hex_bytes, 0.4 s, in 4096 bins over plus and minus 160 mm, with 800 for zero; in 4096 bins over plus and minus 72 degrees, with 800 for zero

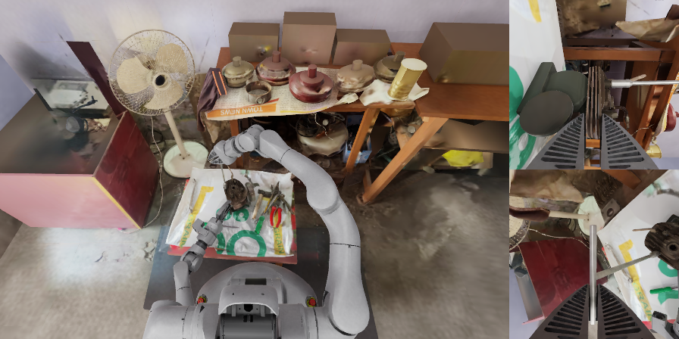R -223 887 775, -60 73 33, 57 68 -46, 10. L -171 1164 701, 47 0 88, 0 -100 0, 23. Camera 1290, -2 78 63, 100 3 0

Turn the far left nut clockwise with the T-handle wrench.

8037F084C81D80F8B7FFF800800800800800800FFF
